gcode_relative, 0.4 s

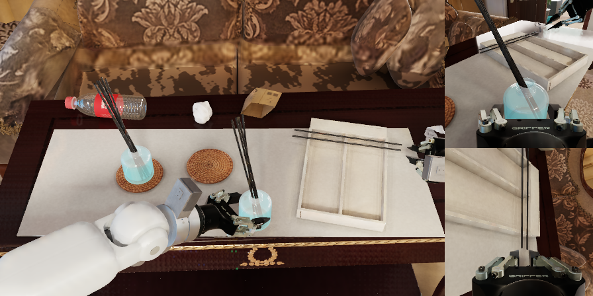R 772 -394 65, 78 16 -61, 63 -12 77, 15. L 643 -52 36, 51 -70 -49, -81 -59 0, 68. Camera 8 -3 886, 69 2 -72, 1 -100 -2

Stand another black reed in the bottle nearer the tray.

T1 G91 G1 X1.2 Y-0.5 Z-2.6 A0.2 B0.0 C-0.5 S16.2
T2 G91 G1 X0.0 Y0.0 Z0.0 A0.0 B0.0 C0.0 S57.9
